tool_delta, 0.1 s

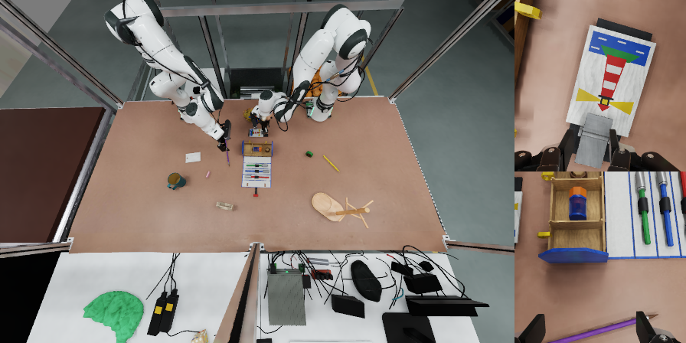R -213 904 516, 34 94 -1, -4 0 -100, 88. L 28 997 686, -3 100 3, -22 -3 98, 38. Camera 1039, -2 94 33, 100 2 0

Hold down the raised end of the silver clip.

R500500500500500500501 L487502492497503473494
